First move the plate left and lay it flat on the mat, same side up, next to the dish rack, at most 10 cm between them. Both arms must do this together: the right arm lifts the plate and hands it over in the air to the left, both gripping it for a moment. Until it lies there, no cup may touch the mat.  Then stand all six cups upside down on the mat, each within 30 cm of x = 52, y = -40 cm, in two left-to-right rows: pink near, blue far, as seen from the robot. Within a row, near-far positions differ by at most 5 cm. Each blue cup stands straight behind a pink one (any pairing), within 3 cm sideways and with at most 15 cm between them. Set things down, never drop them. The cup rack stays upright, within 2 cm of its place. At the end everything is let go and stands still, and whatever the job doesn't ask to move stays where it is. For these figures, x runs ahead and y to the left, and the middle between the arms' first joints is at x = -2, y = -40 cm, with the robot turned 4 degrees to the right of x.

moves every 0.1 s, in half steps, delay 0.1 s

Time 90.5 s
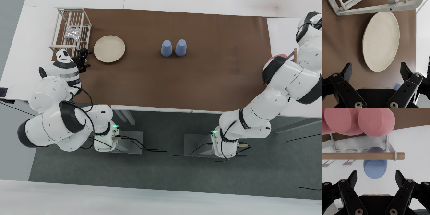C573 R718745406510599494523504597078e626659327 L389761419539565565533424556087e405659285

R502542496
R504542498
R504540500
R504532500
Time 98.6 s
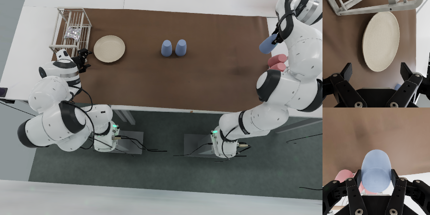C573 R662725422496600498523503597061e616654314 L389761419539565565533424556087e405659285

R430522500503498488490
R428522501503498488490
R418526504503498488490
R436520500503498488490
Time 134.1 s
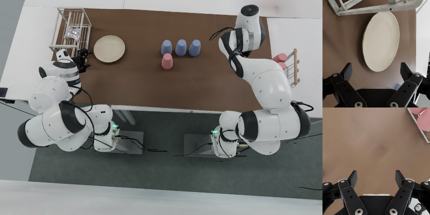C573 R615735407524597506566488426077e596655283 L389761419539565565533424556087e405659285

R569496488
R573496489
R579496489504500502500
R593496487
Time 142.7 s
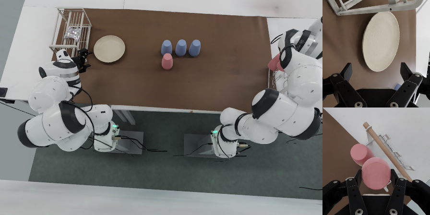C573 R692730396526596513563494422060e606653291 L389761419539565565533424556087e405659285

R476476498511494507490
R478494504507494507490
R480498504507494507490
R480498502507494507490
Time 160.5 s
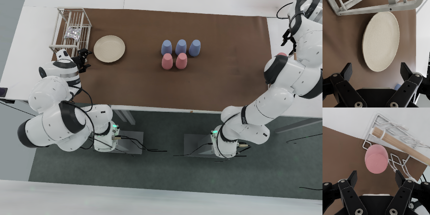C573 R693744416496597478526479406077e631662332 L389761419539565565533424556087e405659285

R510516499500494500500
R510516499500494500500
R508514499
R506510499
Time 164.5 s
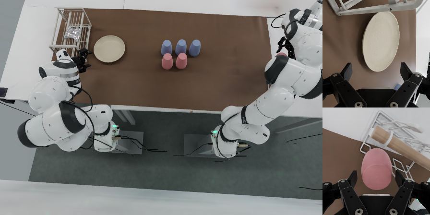C573 R694757413496597477529480406077e631663332 L389761419539565565533424556087e405659285

hold
hold
hold
hold
R500502504498500500460
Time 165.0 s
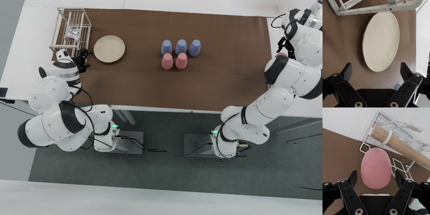C573 R694757413496597478529480406077e631662332 L389761419539565565533424556087e405659285

R500502502498500500460
R500502502498500500460
R500502502498500500460
R502502502498500500460
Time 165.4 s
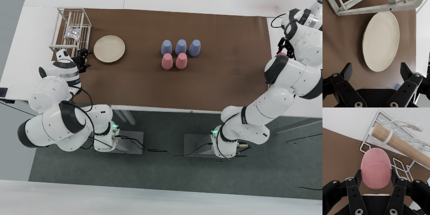C573 R693757413496597477529479406061e631662332 L389761419539565565533424556087e405659285

R502502502498500500460
hold
hold
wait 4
R502482498502500500490
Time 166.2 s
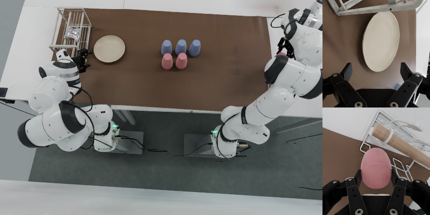C573 R693757413496597477529479407061e631662332 L389761419539565565533424556087e405659285

R502460496
R499432494512500499490
R497406492520500498490
R491382487528498497490
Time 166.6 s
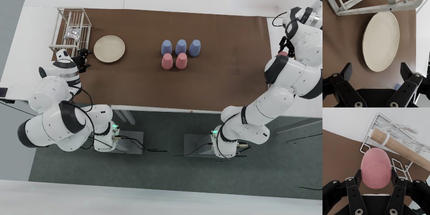C573 R695754413497598478528480406061e630662331 L389761419539565565533424556087e405659285

R482366484536498497490
R476358482536496501490
R472358480534496501490
R472404482526496504490
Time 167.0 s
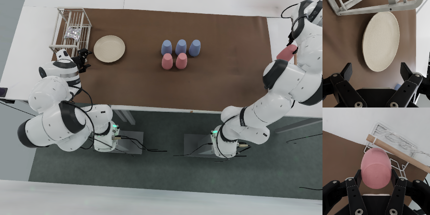C573 R697735413502599490527490404061e625658323 L389761419539565565533424556087e405659285

R473448486519496506490
R475484490511496509490
R479502494509496509490
R481504494509496509490
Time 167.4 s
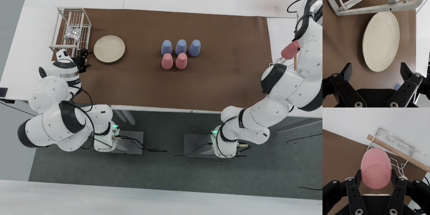C573 R696725412504600496527495404061e622656318 L389761419539565565533424556087e405659285

R482500496509496509490
R486496497509496505490
R490492497506498503490
R492492499
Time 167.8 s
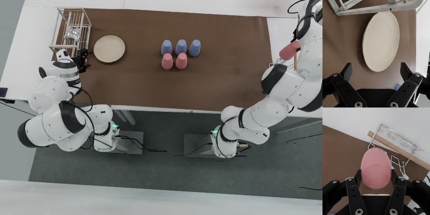C573 R694726411500600498528498404061e622655317 L389761419539565565533424556087e405659285

R494494501
R496498502
hold
R502504502
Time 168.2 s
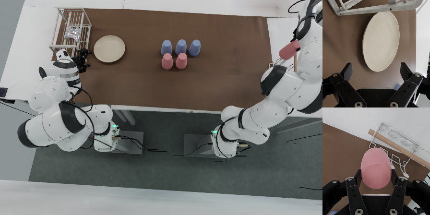C573 R693725411500600500528500404061e620655316 L389761419539565565533424556087e405659285

R504504502
R504502502
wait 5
R472500507
R443500509
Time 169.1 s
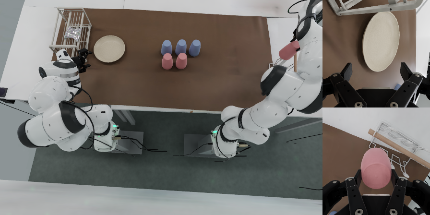C573 R693725411500600500528500404061e620655316 L389761419539565565533424556087e405659285

R430500508
R414502502
R403504497
R395506496
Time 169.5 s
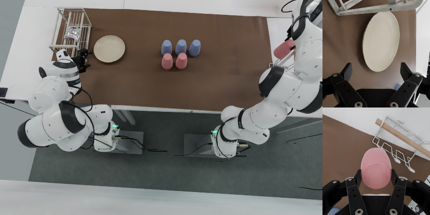C573 R684726414499600499530499405061e618654315 L389761419539565565533424556087e405659285

R417506492
R417508492
R417512492
R407518494502504496490
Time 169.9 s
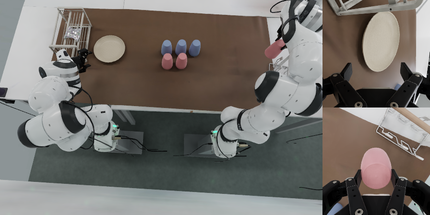C573 R672728415499600499530499405061e613653311 L389761419539565565533424556087e405659285

R423514493
R421514493
R419516491
R409518494
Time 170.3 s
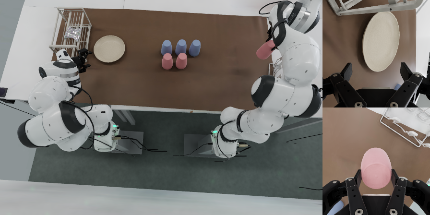C573 R660730416500600499530499405061e610653308 L389761419539565565533424556087e405659285

R425514493
R423514493
R421514493
R411518494
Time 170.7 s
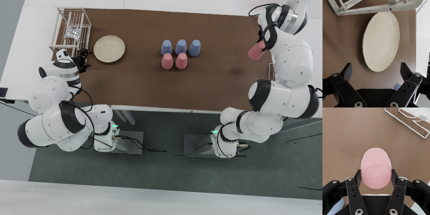C573 R648734417500600499530499405061e607653305 L389761419539565565533424556087e405659285

R427512493
R423512493
R421514493
R411516494
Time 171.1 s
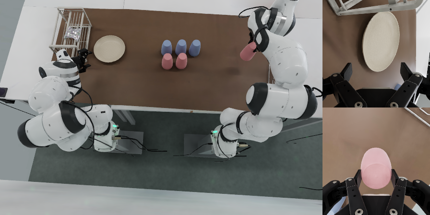C573 R637737417500600499530499405061e605653304 L389761419539565565533424556087e405659285

R429512492
R425512493
R423512495
R413514496
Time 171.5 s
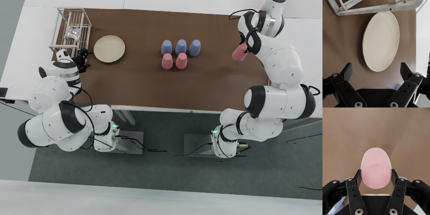C573 R625740418500600499530499405061e603653303 L389761419539565565533424556087e405659285

R429510494
R427512495
R423512495502504498490
R413516496
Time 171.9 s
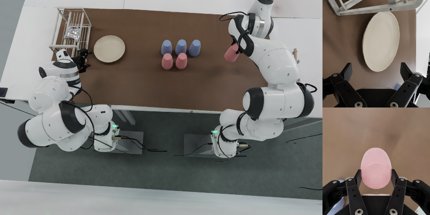C573 R614743419501600499530498405061e602653303 L389761419539565565533424556087e405659285

R429512496
R425514497
R424516501
R414520502
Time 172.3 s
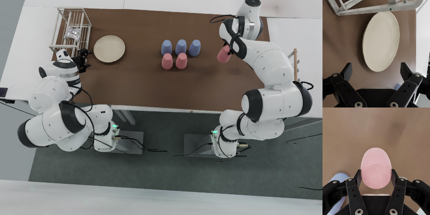C573 R602745419502600499530498405061e601653302 L389761419539565565533424556087e405659285

R430516502
R426518505
R423520509
R411524510
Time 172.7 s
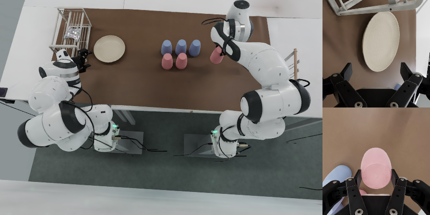C573 R591748419502600499530499405061e600653303 L389761419539565565533424556087e405659285

R424520509
R423520511498504500490
R421518513
R411520516
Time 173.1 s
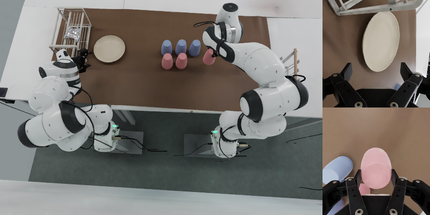C573 R580752419502600499529499404061e599653306 L389761419539565565533424556087e405659285

R427516517
R437530518
R449540519
R457546518
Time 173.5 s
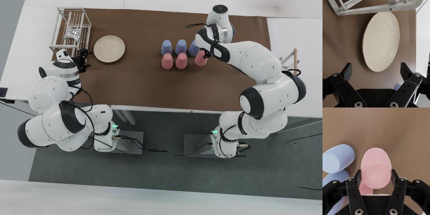C573 R568755420499600499528499404061e599654310 L389761419539565565533424556087e405659285

R461546516499500492490
R475532514501500492490
R487528513501500492490
R497524514501500494490
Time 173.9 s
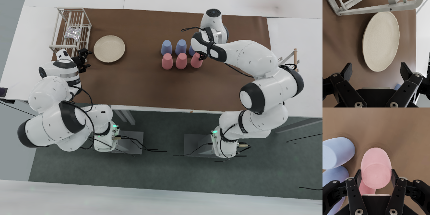C573 R562762420499600498528498404061e600654315 L389761419539565565533424556087e405659285

R501524512501500492490
R503524512503500492490
R503524510503500492490
R503520508503500492490
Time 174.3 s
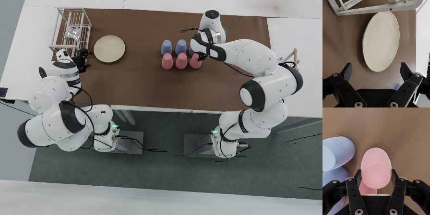C573 R562765421499600497528498404061e601655318 L389761419539565565533424556087e405659285

R504520504503500492490
R504520504503500492490
R504520504503500492490
R504516504503498492490
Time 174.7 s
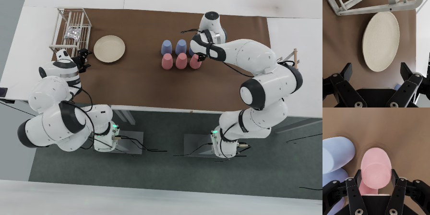C573 R562767421498600498528498404061e601655319 L389761419539565565533424556087e405659285

R502512504503498492490
R502508504503498492490
R502506504501500492490
R504506504501500492490
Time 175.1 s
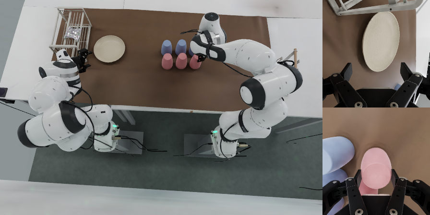C573 R562768421498600498528498404061e601655320 L389761419539565565533424556087e405659285

R504506504501500492490
R502504504501500494490
R502502504
R503500506
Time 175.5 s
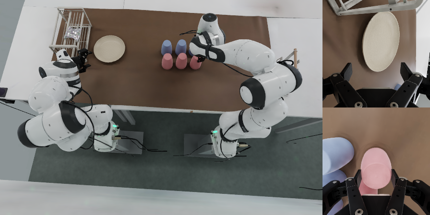C573 R562769421501600498528498404061e601655320 L389761419539565565533424556087e405659285

R505498506
R502498504
hold
hold
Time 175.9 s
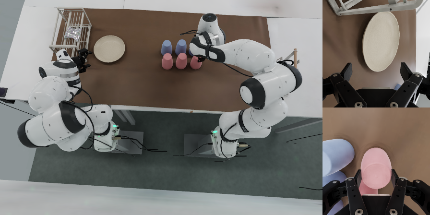C573 R563769422502600498528498404061e601655320 L389761419539565565533424556087e405659285

hold
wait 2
R500500500500498500527
R500500500500498500527
R500500500500498500527
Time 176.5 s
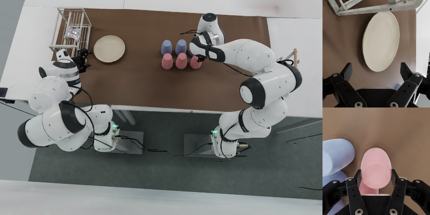C573 R562769422502600499528498404064e601655320 L389761419539565565533424556087e405659285

R500500500500500498519
R500500498500500498507
hold
hold
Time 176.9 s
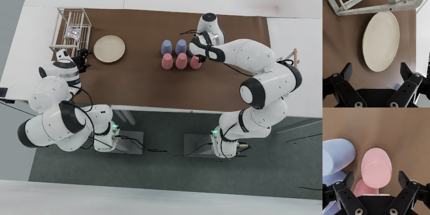C573 R562769422502600499528498404087e601655320 L389761419539565565533424556087e405659285

hold
hold
hold
hold
hold
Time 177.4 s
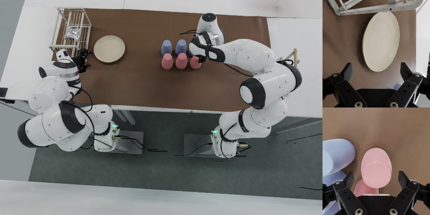C573 R562769422502600499528498404087e601655320 L389761419539565565533424556087e405659285

R500478498
R500456498
R500428498
R500406498
R501384494
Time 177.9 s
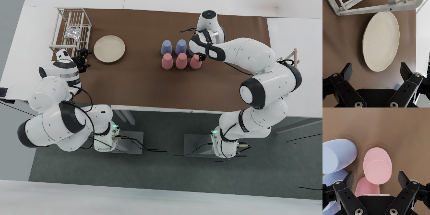C573 R562765423503600498528497404087e601655320 L389761419539565565533424556087e405659285

R501372488
R501366486
R497366484499498506500
R492404483499496508500
